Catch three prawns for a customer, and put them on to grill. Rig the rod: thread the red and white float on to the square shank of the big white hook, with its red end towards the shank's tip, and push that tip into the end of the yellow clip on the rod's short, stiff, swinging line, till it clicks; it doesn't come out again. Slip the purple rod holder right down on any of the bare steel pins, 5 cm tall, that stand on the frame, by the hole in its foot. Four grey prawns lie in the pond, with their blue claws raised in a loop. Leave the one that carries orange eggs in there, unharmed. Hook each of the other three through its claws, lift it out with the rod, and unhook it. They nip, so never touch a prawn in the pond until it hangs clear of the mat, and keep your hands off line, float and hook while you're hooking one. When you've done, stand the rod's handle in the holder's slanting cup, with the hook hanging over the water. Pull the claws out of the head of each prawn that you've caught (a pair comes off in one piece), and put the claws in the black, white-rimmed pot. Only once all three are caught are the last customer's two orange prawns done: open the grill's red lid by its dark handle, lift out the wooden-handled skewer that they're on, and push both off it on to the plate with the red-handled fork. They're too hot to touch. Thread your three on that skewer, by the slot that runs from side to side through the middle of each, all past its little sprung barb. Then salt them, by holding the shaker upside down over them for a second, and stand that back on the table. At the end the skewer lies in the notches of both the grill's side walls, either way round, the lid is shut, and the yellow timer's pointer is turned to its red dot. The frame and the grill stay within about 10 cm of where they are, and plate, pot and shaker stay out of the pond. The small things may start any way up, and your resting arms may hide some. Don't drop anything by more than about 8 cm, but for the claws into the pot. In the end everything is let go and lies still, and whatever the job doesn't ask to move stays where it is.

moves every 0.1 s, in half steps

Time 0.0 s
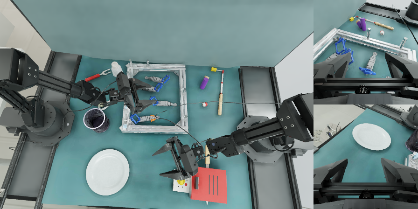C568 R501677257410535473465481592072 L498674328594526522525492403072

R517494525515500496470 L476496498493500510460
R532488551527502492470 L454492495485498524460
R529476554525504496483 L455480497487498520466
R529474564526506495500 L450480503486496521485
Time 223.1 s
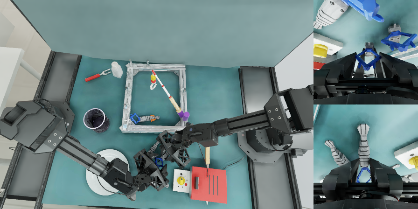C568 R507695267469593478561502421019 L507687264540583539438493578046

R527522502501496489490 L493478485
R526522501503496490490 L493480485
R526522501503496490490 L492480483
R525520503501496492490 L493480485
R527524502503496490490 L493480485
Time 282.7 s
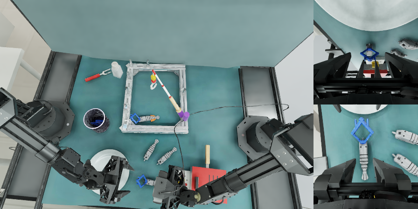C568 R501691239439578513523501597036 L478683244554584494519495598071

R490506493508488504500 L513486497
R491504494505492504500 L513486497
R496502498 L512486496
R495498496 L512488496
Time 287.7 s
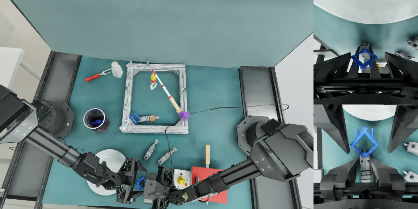C568 R492700239437577511518500598022 L491690243555584494518495598071

R501508514502502499484
R501506514502502499489
R503506513502502499489
R502508516502502499489
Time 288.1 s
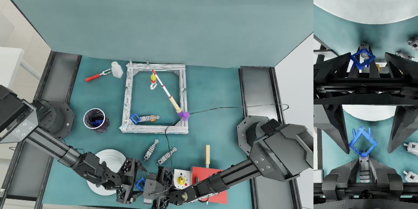C568 R492700239436576512518500598020 L491690243555584494518496598071

R501508514 L498504501
R501506514
R504508515
R502506516
R502506516
R504508515
R502506516
R504508515
R502508516
R503506513
R504508515
R504508515
R503506513
R504508515
R504508515
R504508515
R504508515
R503506513
R504506515
R504506512
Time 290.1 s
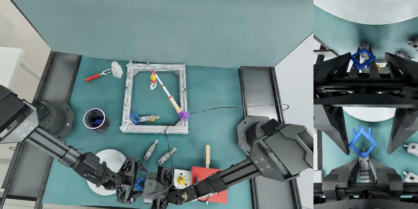C568 R492700239436576511518500598020 L491690243555584493518496598071

R504506512
R504506512
R506506511
R504506512
R504506512 L501500502500498500465
R504506512 L499502498500498500465
R504506512 L500500500502500499478
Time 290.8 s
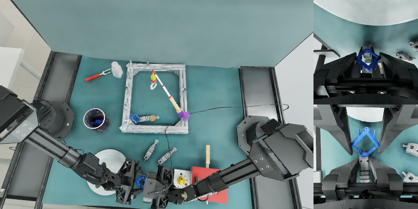C568 R491700239436576512519500598020 L491690242555583493518496598047

R505506506 L504500505502500499490
R505506506 L504500505502500499490
R506506508 L504500505500498500490
R505506506 L504500505
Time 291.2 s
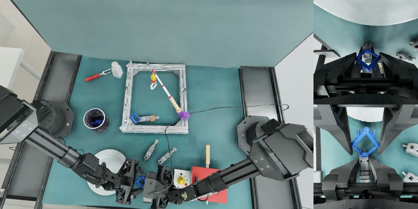C568 R491700239436576512519500598019 L491690242555583493518496598047

R505506506 L504500505
R505506506 L504500505
R505506506 L504498505
R505506506 L504500505
R505506506 L504500505
R505504506 L504500505
R505508506 L504500505
R504504505 L504500505
R505506506 L504500505
R505506506 L504500505
R505506506 L504500505
R505506506 L504500505
R505506506 L504498502
R505506506 L505500506
R505506506 L504500502
R505506506 L504500505
R505506506
R505506506
R505506506 L504500505
R505506506 L502500503
R505506506 L502498503
R505506506 L492490503500502500490
R505506506 L484482505500504503490
R505506506 L479472509497504502490
R506506501 L475462504494506502490
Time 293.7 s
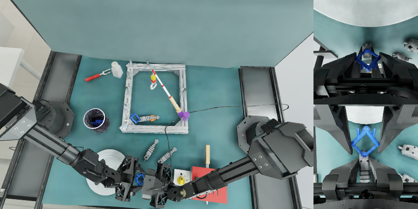C568 R491700242436576513520500598019 L489689245553585493519496598047

R508504491 L474460495498506501490
R509506488 L478462494502504499490
R509504488 L483468491494508499490
R509504488 L484470489486514501490
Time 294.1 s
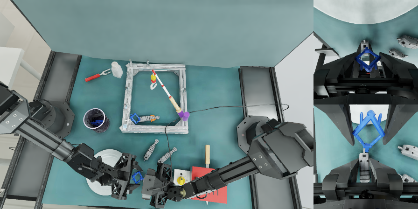C568 R491700242436576513520500598019 L487685246551586492522496598047

R509506488 L487478487493506498490
R509506488 L494482489504494495490
R509506488 L492484483500502497490
R509504488 L493486478489516499490
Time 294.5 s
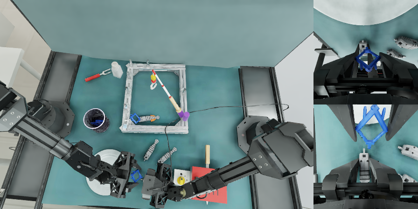C568 R491700242436576513520500598019 L486685247550586492521497598047

R510504490 L499484478490512497490
R509506488 L498484484496500495490
R509506488 L494484482
R509506488 L493484478499504496490
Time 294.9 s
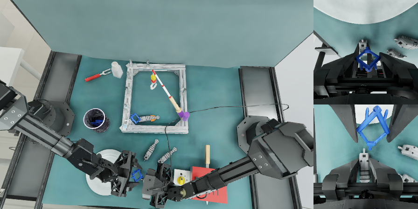C568 R491700242436576513520500598019 L487685248550586491521498598047

R510506490 L493484475499506496490
R509504488 L495486476498506497490
R509506488 L493484475498506497490
R508506491 L495484476496506495490
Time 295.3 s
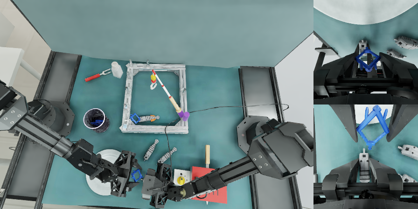C568 R491700242436576513520500598019 L486685248550586492520498598047

R508504491 L496484475496506495490
R509506488 L495484476498506497490
R510506490 L495484476498506497490
R509506488 L495484476496506495490
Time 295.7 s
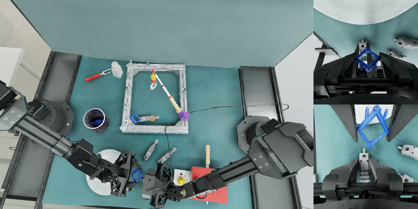C568 R491700242436576513520500598019 L486685248550586492521497598047

R509506488 L493484475496506495490
R510506490 L496484475496506495490
R510506490 L493486475498506497490
R509506488 L493484475498506497490
R509504488 L495484476498506497490
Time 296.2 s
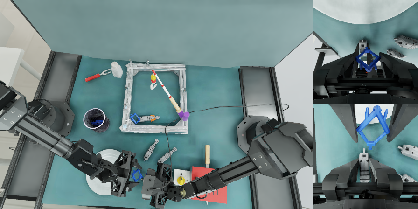C568 R491700242436576513520500598019 L486685248551586492521497598047

R510508490 L493486475498506497490
R508504491 L496486475496506495490
R510506490 L495484474496506495490
R509506488 L496484475496506495490
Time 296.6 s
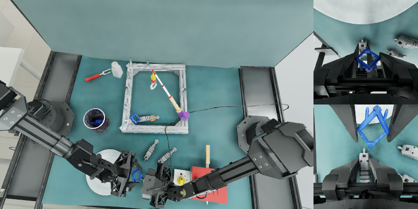C568 R491700242436576513520500598019 L487685248551586492521497598047

R510506490 L495486476498506497490
R510506490 L495486476498506497490
R510506490 L493486475498506497490
R509506488 L495484476495506496490
R508504491 L495484474496506495490
R509504488 L495484476498506497490
R509506488 L496484478498506497490
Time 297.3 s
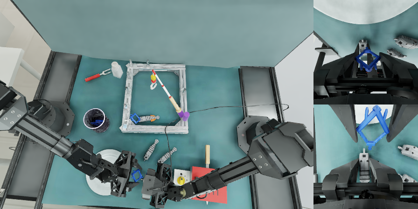C568 R491700242436576513520500598019 L486685248551586492521497598047

R510506490 L495484476496506495490
R510506490 L496484475496506495490
R509504488 L495484476496506495490
R507506490 L495484476498504497490
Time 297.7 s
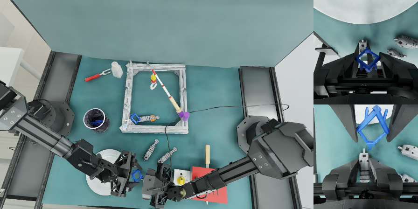C568 R491700242436576513520500598019 L487685248551586492521497598047

R510506490 L493486478498504497490
R509506488500498497522 L480464493496500498490
R509506488500498497522 L469440509494494499490
R509506488499498498515 L470444507497494500490
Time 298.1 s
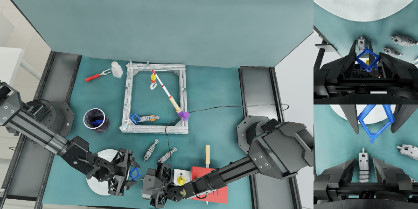C568 R491700243437576514521499598038 L484680250550586493517498599047

R521492484 L477462525497486502490
R532474483 L481474547498478507490
R531472481 L487478543496480505490
R531460481 L488478550495476506490
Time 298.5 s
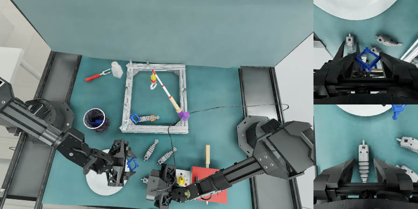C568 R496699242439578514520499598039 L482677260547588499504499600047

R529442483 L481476555494472509490
R521444484 L482480542495478506490
R507458487 L478480544495474506490
R500472490 L472480549494470509490
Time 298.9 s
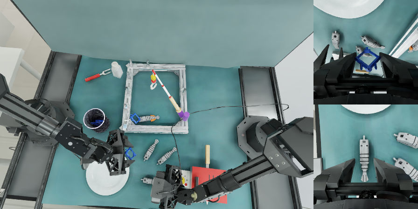C568 R500695240439578514520499598039 L479674271542591505486501599047

R496474491 L476484538496478508490
R496474491 L474484542496476508490
R496476491 L465482547494472509490
R497476492 L471486535495480506490
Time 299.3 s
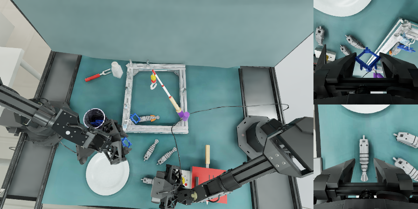C568 R500695241439578514520499598039 L475672281535593511469501595047

R496476491 L468486537493478508490
R494474492 L460484540493472510490
R494474492 L449484552493464513490
R494474492 L446484551491462514490
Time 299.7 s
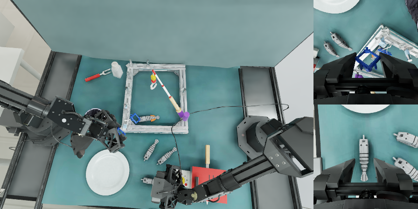C568 R500695241439578514520499598039 L468670291526596513451501587047

R496474491 L441484545489464516490
R494474492 L439484542489464516490
R497482492 L435486537489464516490
R497484492 L432486532488464517490
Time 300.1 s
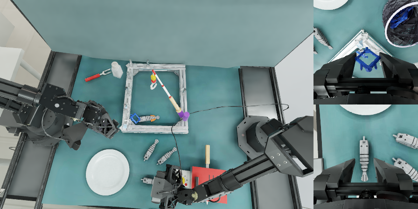C568 R499694241438578513520499598039 L457667301513598512431500572047

R498486491 L431486525487464515490
R497484492 L430486521485466517490
R497484492 L454492510490478510490
R497484492 L458494504490480510490
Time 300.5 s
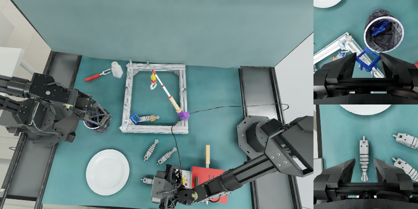C568 R499694241438578513520499598039 L446665306503600507418499557047

R497488492 L457496500490482510490
R498486491 L456496501491482512490
R498486494 L470496500493488508490
R497484492 L482510493495494506490
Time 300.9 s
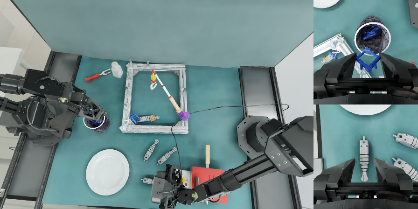C568 R499694241438578513520499598039 L440664308498600503413497548047

R497486492 L488520491495496504490
R497484492 L491524492
R497486492 L494524492
R497484492 L494522492498500504490
